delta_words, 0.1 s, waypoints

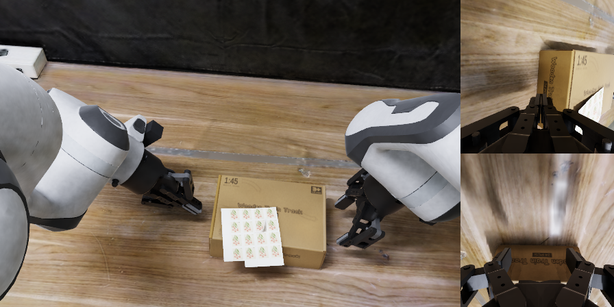R 216 746 448, -41 91 5, -10 1 -99, 70. L -64 744 482, 67 74 -5, 74 -67 -6, 2. Camera 804, 1 77 63, 100 -1 0

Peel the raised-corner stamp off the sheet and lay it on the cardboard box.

R right 2 up 15 near 4 tipleft 1 close 7 L left 8 up 8 near 11 ccw 3 tipright 3 open 13
